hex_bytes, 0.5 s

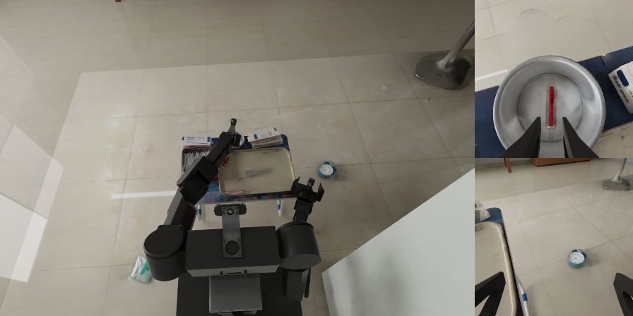R 321 1207 598, 34 30 89, 93 0 -36, 99. L -50 1229 874, 15 82 56, 97 -1 -25, 19. Camera 1294, -2 85 52, 100 2 0

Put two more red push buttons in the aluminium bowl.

80080080080080080002766D7B660E844538832BFB
